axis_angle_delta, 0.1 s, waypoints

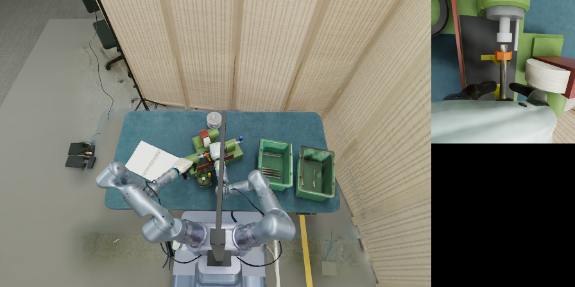R 494 50 124, 31 15 -94, 84 42 34, 20, tips 0 105 104, -20 125 131, -26 79 87, -42 75 79, -59 69 78. L 330 164 169, -18 -36 -91, 86 -51 3, 44, tips 4 86 123, 21 126 146, 30 69 105, 44 68 91, 58 62 77. Camera -152 -7 1407, 48 3 -88, 3 -100 -2

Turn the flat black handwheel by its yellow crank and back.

right position: 1.1 -2.0 4.0; rotation: 0.02 0.06 -1.00 0.5; thumb: 0.0 0.0 0.0; index: 0.0 0.0 0.0
left position: 0.0 0.0 0.0; rotation: -0.07 -0.43 -0.90 0.1; gripper: 5.2; thumb: 0.0 0.1 -0.1; index: 0.0 -0.1 0.0; middle: 0.0 0.0 0.0; little: 0.0 0.0 0.0
